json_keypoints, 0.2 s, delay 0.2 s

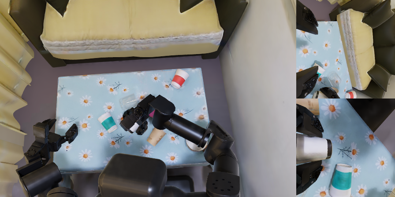R 367 44 47, -18 34 -92, 75 65 10, 63. L 373 321 234, 77 -25 -59, -31 -95 1, 82. Camera 73 -36 1298, 33 -1 -94, -7 -100 -1
{"right": {"points": [388.4, 3.1, 157.9, 335.8, 17.0, 43.1, 398.5, 71.3, 51.2]}, "left": {"points": [280.8, 351.9, 304.8, 357.4, 272.7, 234.8, 388.7, 370.2, 233.7]}}

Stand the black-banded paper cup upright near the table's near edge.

{"right": {"points": [348.3, 41.2, 181.1, 324.6, 40.3, 57.3, 369.6, 101.1, 72.3]}}
